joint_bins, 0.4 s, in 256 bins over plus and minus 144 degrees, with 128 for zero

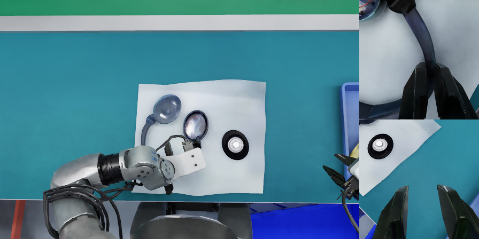R joints 38 -65 -34 -10 40 7 59, 171 -295 160, 50 49 -71, 69 -72 -1, 29. L joints -50 39 -64 -24 -82 77 37, 148 40 22, 8 -22 -97, -94 -35 1, 8. Camera 171 13 829, 12 3 -99, 4 -100 -2

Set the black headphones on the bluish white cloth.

128 128 128 128 128 128 128 92 128 128 128 128 128 128 128 0
